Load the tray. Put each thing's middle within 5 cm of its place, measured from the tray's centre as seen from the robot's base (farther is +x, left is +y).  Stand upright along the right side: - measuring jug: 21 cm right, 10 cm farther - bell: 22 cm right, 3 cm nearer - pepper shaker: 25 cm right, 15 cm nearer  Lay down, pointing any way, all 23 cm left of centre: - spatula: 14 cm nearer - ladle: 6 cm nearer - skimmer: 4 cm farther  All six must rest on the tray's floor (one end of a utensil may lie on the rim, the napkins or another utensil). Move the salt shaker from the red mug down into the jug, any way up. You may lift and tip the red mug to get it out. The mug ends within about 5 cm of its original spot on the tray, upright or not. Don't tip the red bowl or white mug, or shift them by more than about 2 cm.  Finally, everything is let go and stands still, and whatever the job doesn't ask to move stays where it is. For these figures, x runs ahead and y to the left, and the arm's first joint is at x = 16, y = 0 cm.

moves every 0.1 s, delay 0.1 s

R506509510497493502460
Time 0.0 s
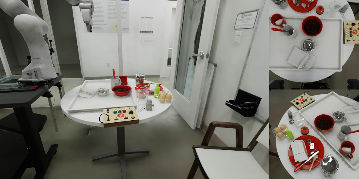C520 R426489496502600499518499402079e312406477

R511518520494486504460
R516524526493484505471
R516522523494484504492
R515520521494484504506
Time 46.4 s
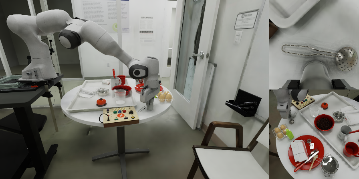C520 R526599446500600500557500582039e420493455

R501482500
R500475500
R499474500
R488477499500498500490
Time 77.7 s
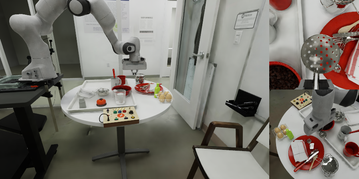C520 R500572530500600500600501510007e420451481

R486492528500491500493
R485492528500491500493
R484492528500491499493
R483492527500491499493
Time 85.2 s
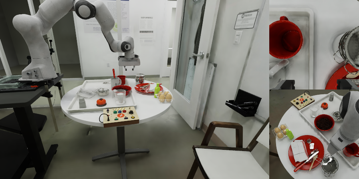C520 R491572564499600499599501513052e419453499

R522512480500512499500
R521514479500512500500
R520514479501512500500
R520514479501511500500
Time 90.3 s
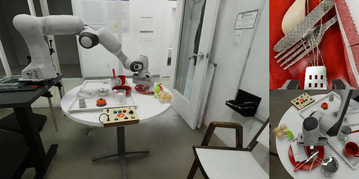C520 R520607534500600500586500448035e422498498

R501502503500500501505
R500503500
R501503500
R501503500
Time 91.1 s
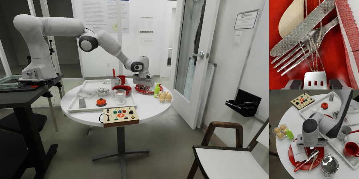C520 R521608535500600499586500448031e421503500

R500500500501500500473
R500500501500500500473
R500500501500500500473
hold
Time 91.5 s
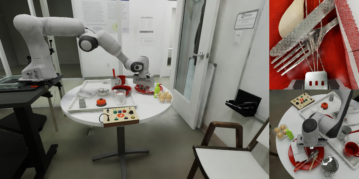C520 R521608535500600500586500448028e421503500

hold
hold
hold
hold
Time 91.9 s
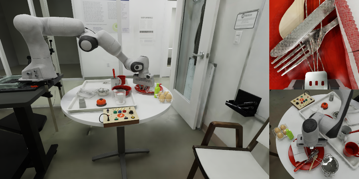C520 R521608535500600500586500448028e421502500

R496496497498500501490
R491490494495500503490
R485486490493500504490
R482486488493500504490
R476490483493500504490
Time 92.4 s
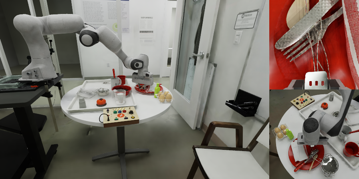C520 R517604532495600493585501448028e423493499

R473491481494500503490
R468482482498497501490
R464475484501494500490
R461467488502492500490
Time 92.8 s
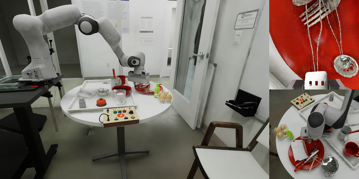C520 R505599525492599487587501451028e424475495

R462464494502490499490
R460466497502489499490e484446494
R457469495502490500490
R461477494501492500490
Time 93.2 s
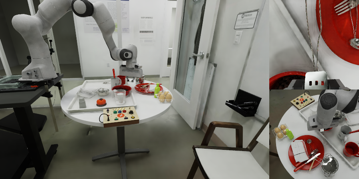C520 R490584523494599488593502464028e419452491

R466482495501492500490
R470486496502493500490
R468488496502494500490
R466489495502493499490
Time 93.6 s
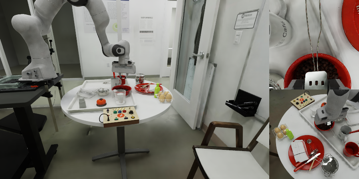C520 R476577521494599489597503475028e413439489

R466490497501493499490
R466492497501493499490
R466494497501493500490
R465497498502493500490
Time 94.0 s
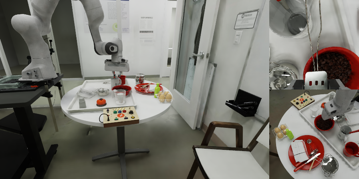C520 R463574520496599490599502485028e408431488

R465498499502493500490
R465499499501493499490
R466501500501494499490
R467502503501494499490
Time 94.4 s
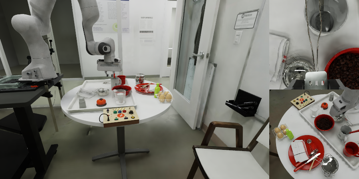C520 R448574520497600492600503496028e404427489

R467504505501493500490
R467504505501494500490
R468505508502494499490
R468507510502493499490
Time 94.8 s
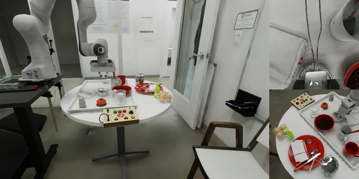C520 R435576523498600493600503506028e402425493

R468508511501493500490
R471509513501494500490
R473509515501494499490
R472510516501494500490
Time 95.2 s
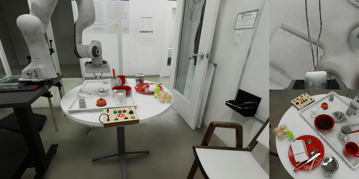C520 R423579528499600494599502516028e401427503

R474511519501493500490
R478511521502493500490e488513542
R479512520502494500490
R479513523501494500490
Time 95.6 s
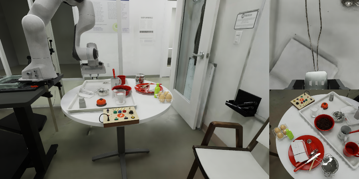C520 R413584537499600496596502527028e397431519

R482514524501494500490
R485514523502494500490
R486518522502494500490
R488520523501493500490
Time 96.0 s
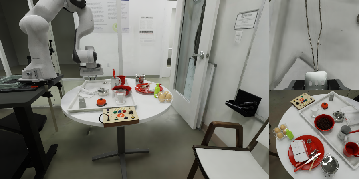C520 R405590547500600498593501536028e391439534

R490521523501494500490
R495520514501495500490
R497518505501496501490
R497517503501497501490
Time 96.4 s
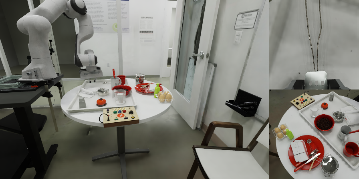C520 R402598555500600499589500545028e387448543

R499513504e496515510
R499510503501498500490
R497507502
R498505501
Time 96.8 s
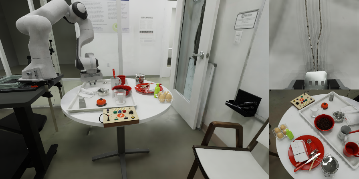C520 R402604557500600500588500548028e386454547

R499505500
R499507500
R499508499
R499506499
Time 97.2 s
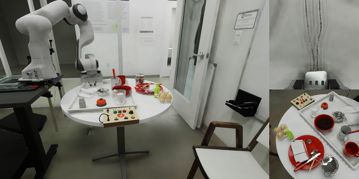C520 R401607557500600500588500548028e385457549

R499501500500499500518
R499499499500499500518
R499499499500500500518
Re503497497
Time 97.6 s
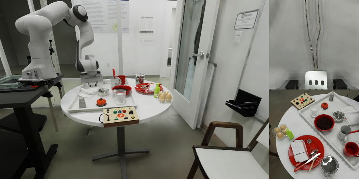C520 R402608557500600500587500549045e385459550

R498499499e503497497
R498499499
hold
hold
